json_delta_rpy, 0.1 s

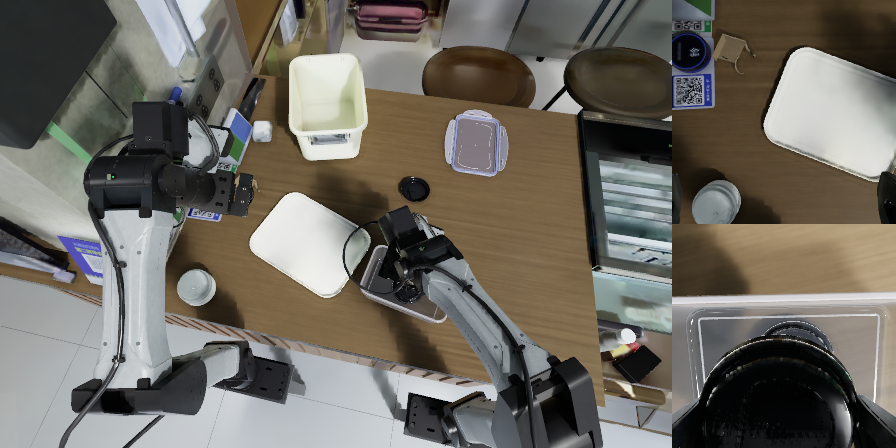R 266 -83 108, 27 -4 -96, -19 -98 -2, 71. L 273 277 320, 49 1 -87, 1 -100 -1, 98. Camera -11 -10 873, 42 13 -90, 22 -98 -4

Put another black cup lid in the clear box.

{"right": {"position": {"x": -0.4, "y": 0.0, "z": -12.8}, "rotation": {"roll": -0.2, "pitch": 0.4, "yaw": 0.2}, "grip": 0.67}}
